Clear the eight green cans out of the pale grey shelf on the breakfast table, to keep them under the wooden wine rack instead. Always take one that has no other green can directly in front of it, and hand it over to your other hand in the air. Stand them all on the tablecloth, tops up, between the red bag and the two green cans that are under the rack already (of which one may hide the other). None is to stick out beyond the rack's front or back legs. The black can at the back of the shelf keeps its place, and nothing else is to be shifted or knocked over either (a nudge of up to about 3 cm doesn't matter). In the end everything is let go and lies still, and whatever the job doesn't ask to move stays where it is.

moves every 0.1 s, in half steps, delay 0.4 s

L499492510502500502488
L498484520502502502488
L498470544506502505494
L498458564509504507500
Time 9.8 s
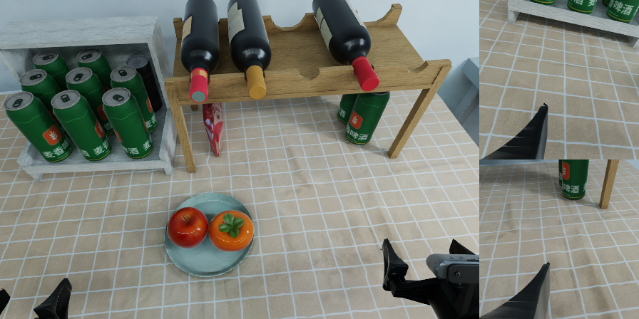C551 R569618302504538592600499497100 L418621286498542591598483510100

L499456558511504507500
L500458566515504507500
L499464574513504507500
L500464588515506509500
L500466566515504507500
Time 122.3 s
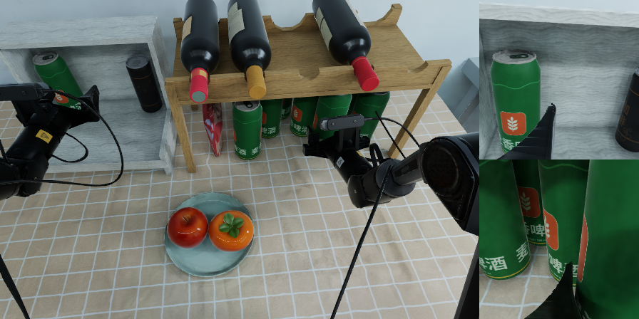C551 R546631381485530594599500515065 L411597379502508600600496498089

R503494514514502501490 L452530524489484505500
R503484514516502502490 L460528518489486505500
R503490512512502501490 L467528513489488505500
R501492508510502501517 L473528511489492505500
R499492506508502501517 L477528510489494505500
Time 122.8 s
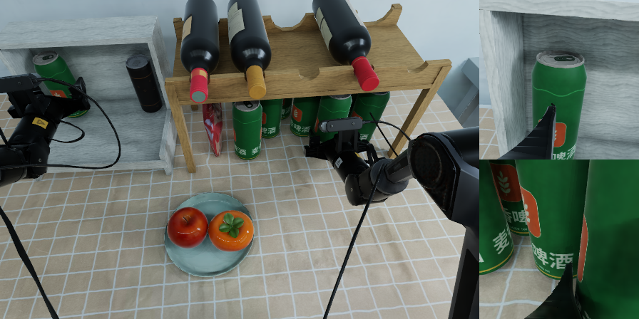C551 R548637383489533594599500512065 L400599386488508599599495512089

R498494504506502501513 L477528508489494505500
R498500500 L479526506489494505500
R496502498 L479526506489494505500
R496504496 L479526506489494505500
R498506498 L484526502490496503500
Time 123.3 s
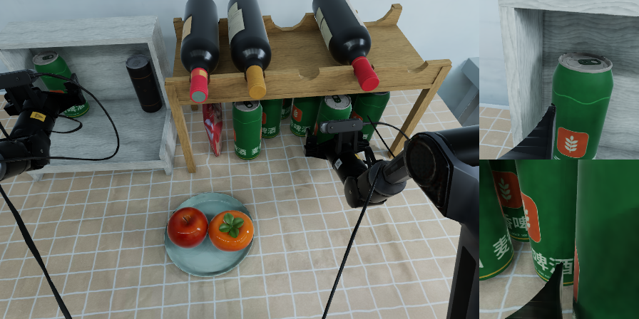C551 R548636384489529595599500512080 L395600390481508598598496519089

R498504498 L490524499490498503500
R498504500 L494524497490500503500
R498504500 L494524497489500505500
R498504500 L494522497489500505500
R498504500 L494524497489500505500
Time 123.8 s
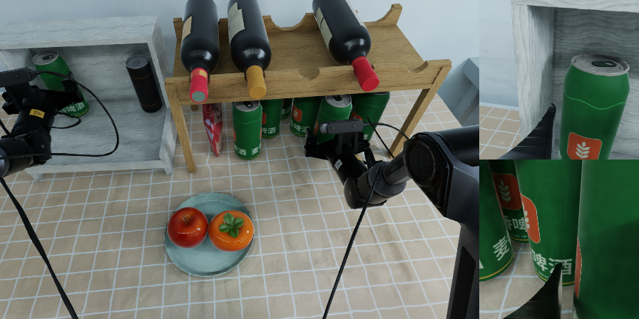C551 R548636383489528595599500511081 L392600392478508597597496523089

R498504500 L496524496490500503500
L496524496490500503500
L496524496490500503500
L496524496489500505500
L496524496489500505500
L496522496489500505500
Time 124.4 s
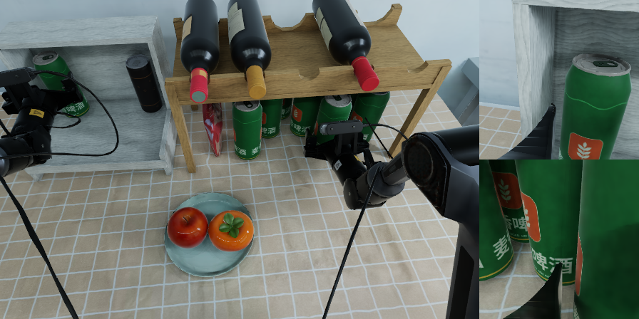C551 R548636383490528595599500511081 L392600392477508597597496523089

L496522496490500503500
R501496490 L495526508490502503500
R502492482 L492528517490502503500
R504486458 L486536541490502503500
R505476442 L480542560488500503500
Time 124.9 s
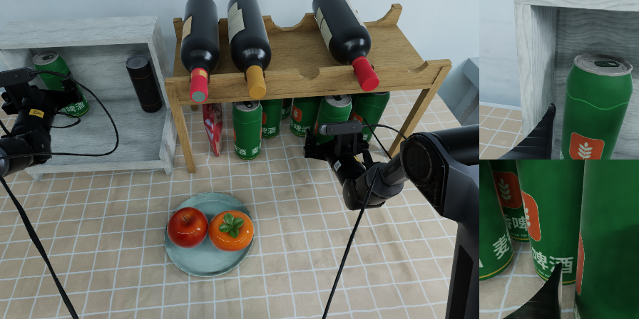C551 R548637383490528596599500511081 L391600392477508597597496524089

R502470432504498500500 L479546568488500503500
R498468436504496500500 L482546563487502505500
R496472455 L484540541487502505500
R485474466504494502518 L488534523487500505500
R479476472504490502518 L491528511489500505500
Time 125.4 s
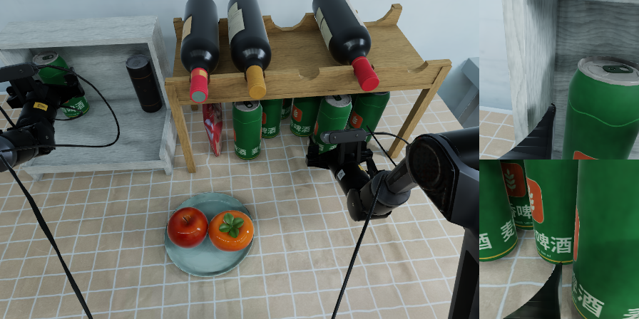C551 R549636376490529595599499511081 L389602400477508597597495524089

R476476474502490502510 L493524509489502505500
R478478478502490502500 L493524507489502505500
R478482482502490502500 L493524505489500505500
R483488488502492502500 L496524502489500505500
R483488490502492502500 L496522500489502505462
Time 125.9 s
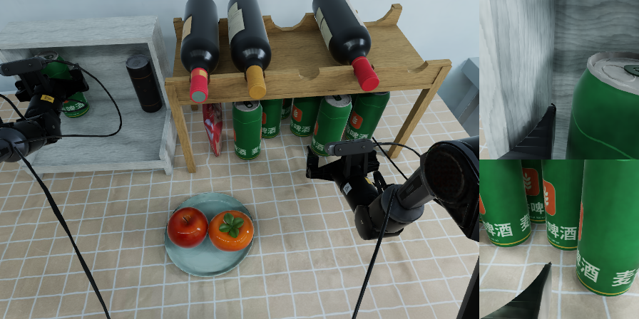C551 R548633366487529595599499513098 L388606408477509597597496524089

R483486490502492502500 L498522498490502503462
R481484490502490502500 L496522498490502503476
R479486488502490502500 L500522498489502505486
R483488492500492502500 L500522498489502505486
R486492495 L500524498489502505486
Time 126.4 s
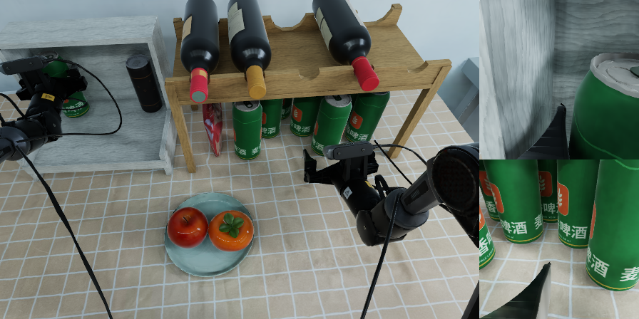C551 R545631363484528594598499517098 L387606409477509597597496524070

R490492497 L500524498489502505490
R492496497 L500522498490502503490
R494498497 L500522498490502503490
R494498497 L500524498489502505490
R494498497 L500522498489502505490
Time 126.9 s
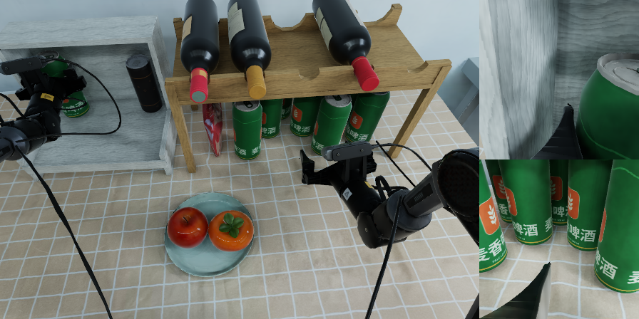C551 R543629362480527594598499521098 L387606409477509597597496524065

R494498497 L500522496489502505490
R494500497 L500524496489502505490
R494500497 L500524498489502505490
R496500498 L500522498489502505490
R496500498 L500522498489502505490
L500522498490502503490
L500522498490502503490
R494496497 L500492500497502506490
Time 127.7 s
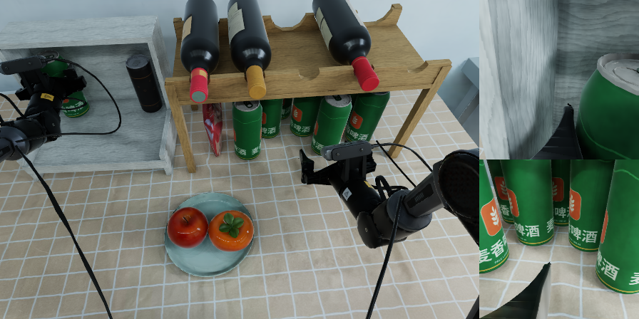C551 R542629362480527594598499521098 L387606409477509597597496524065

R491494493500496500500 L500462502505502509490
R487492493500494500500 L499434506513502511490
R489494493 L499428506515502511490
R477490488500490500500 L500402498517502512490
R467488483500486500500 L503374490521500512490
R466488481500486500500 L503362486523500512490
R458486478500482500500 L523364466523506512490
R448482473498478500500 L541376446521514510490
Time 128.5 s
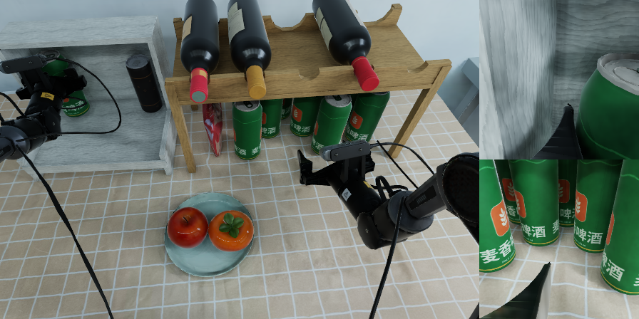C551 R541628361477527594597499524098 L387606410477510597597496523065

R448482473498478500500 L550396438517516510490
R446484475498478500500 L562412440517520508490
R448484475498478500500 L570422438517522508490
R448484475498478500500 L576424437517526508490
R460486482500484500500 L563422452519522508490
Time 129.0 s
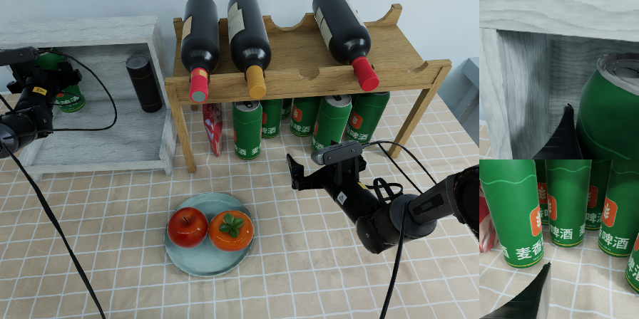C551 R533624357467527590594499535098 L389598405480508598598496521065

R460486482500484500500 L565420452519522508490
R456484482500482500500 L567420448519522508490
R450480479500480500500 L576422439520526506490
R459482486500482500500 L565422452520522506490
R457478488502482502500 L567424452520522506490
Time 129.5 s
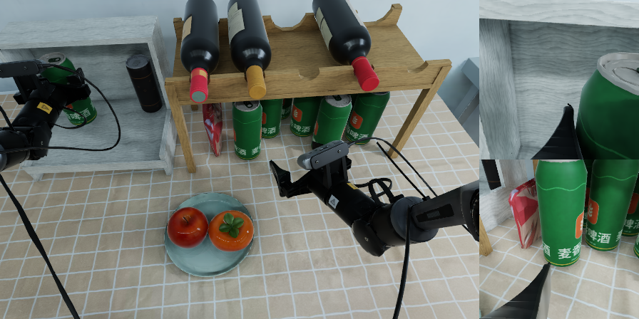C551 R523621352455527585588500547098 L401598394493511599600496507065

R455476488502482502500 L569426446518524506490
R447472485502480502500 L576428439518526504490
R457476488502484500500 L563428450518522504490
R457478488502484500500 L565430450518524504490
R455476488502482500500 L569432446518524504490
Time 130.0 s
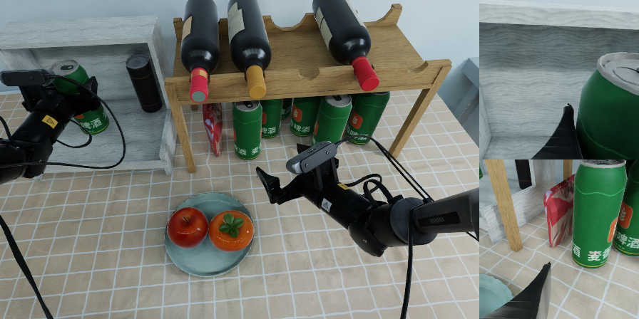C551 R515619347445528578582500558098 L413596384506511599600496494065

R449474485502480500500 L578432439518526504490
R459476488502482500500 L565436450518522504490
R457476488502482500500 L565436450518524502490
R455476486502482502500 L567438446516524502490
R447472483502480502500 L576438437516528502490
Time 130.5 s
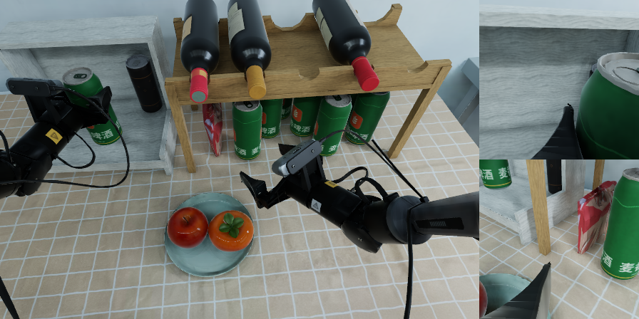C551 R506616344435528571574501567098 L425594374520511597598495481065

R459476488502484500500 L565440448516524502490
R459476488502484500500 L567440448516524502490
R455476486502482500500 L568442444516524500490
R449472483502480500500 L576444437516526500490
R459476488502484500500 L563446448516522500490
